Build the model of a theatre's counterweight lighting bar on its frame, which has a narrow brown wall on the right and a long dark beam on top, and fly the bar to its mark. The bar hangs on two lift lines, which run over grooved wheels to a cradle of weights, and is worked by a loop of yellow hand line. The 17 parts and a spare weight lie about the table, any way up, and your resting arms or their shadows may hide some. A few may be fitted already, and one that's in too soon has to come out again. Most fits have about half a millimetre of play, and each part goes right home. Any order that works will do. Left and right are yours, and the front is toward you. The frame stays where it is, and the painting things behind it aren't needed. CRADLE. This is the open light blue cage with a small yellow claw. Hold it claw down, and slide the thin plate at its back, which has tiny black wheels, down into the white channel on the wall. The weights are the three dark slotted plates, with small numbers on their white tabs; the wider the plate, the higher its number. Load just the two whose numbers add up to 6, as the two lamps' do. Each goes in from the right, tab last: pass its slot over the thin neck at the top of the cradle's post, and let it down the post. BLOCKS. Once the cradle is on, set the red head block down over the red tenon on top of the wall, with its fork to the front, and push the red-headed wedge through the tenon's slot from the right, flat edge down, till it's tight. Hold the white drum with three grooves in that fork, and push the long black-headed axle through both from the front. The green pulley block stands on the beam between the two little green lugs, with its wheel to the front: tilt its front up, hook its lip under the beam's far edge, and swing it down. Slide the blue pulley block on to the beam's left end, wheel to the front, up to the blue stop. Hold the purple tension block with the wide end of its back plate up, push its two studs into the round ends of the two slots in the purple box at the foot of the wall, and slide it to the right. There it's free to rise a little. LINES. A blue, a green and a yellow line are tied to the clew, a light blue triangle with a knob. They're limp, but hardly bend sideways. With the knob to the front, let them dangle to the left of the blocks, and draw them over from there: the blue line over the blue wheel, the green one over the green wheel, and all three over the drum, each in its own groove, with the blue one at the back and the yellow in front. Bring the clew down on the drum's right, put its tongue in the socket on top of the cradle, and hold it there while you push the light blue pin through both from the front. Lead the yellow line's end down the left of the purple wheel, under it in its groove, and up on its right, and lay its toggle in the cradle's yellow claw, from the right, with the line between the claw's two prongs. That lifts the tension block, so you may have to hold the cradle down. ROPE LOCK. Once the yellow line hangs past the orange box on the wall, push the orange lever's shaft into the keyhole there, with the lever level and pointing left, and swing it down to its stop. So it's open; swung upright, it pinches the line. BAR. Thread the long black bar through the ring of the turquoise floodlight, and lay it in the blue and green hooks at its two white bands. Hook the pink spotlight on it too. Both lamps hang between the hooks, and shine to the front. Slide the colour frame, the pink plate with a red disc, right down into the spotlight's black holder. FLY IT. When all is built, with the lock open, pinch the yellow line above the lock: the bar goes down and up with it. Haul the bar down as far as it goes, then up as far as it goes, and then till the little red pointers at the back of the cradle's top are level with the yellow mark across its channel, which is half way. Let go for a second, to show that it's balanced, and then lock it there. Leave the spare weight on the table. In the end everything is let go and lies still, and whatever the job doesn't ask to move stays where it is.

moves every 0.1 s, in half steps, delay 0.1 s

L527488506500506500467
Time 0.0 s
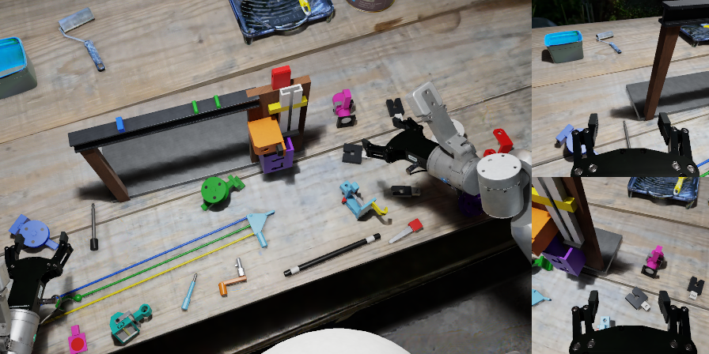C567 R557707362451558566581501559070e636697262 L404710312496527596600500504070e443733193

L553474512498510501467
L548472512499510502478
L548470512499510502494
L559470513498512501500
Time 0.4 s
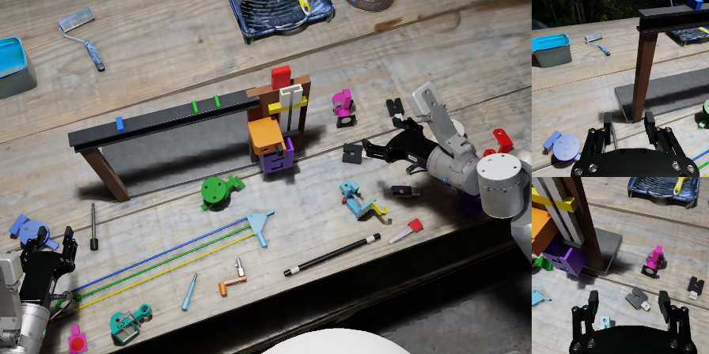C567 R557707362451558566581501559070e636697262 L414706314502530595600500498038e442733195

L566464516499514502500
L541476510501508502500
L541476510501508502500
L556476515498512501500e475492520
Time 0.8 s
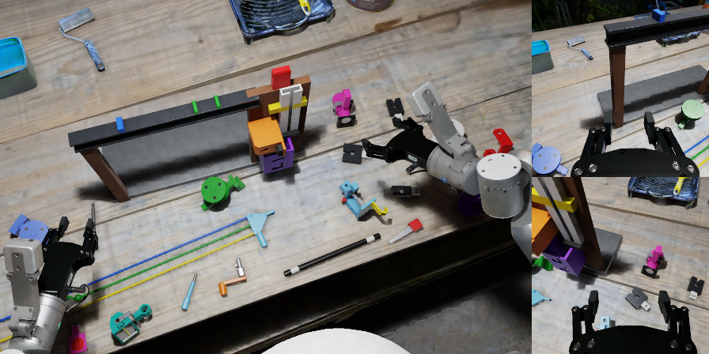C567 R557707362451558566581501559070e636697262 L424701316509530595600500491037e439732199

L568468518499514502500e469490528
L541478510499508504500
L543482509499510502500
L559480513499512502500
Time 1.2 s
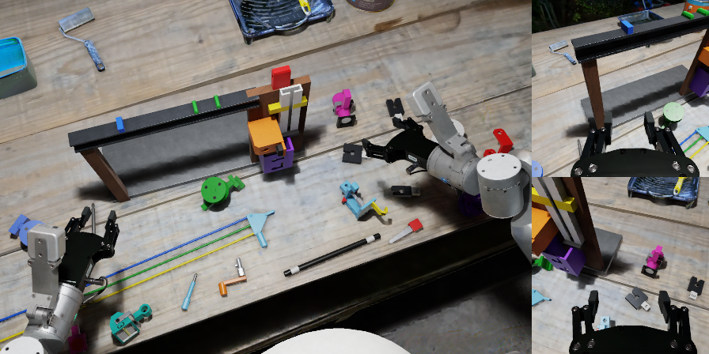C567 R557707362451558566581501559070e636697262 L435697319516532593599501483037e434731203

L570474517499514502500
L545480511499510502500
L541488508499510504500
L559490513497512503500
